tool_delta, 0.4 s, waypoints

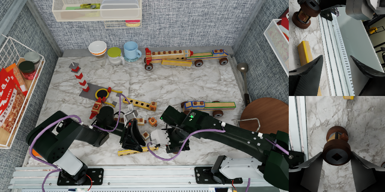R 131 783 239, -25 97 -6, -19 1 98, 52. L -28 755 226, 94 5 -35, -21 -70 -68, 49. Camera 859, -2 84 54, 100 2 0

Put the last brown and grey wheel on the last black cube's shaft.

R503500498499502500465 L500500500500500500501
